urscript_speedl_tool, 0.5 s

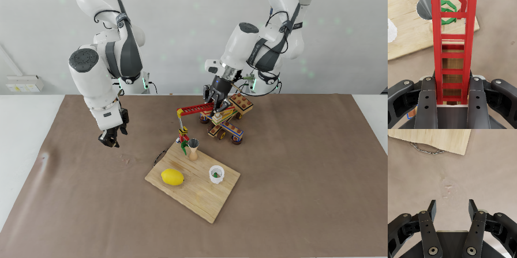R -261 678 450, 0 100 0, -34 0 -94, 56. L 68 699 598, -32 91 -25, -62 0 79, 32. Camera 897, 0 81 59, 100 -1 0

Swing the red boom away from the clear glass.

speedl(in_tool([0.000, 0.000, 0.000, 0.00, 0.00, 0.00]), a=5) # right
rq_move(92) # right
speedl(in_tool([-0.001, 0.018, 0.000, -0.09, 0.00, 0.19]), a=5) # left
rq_move(254) # left
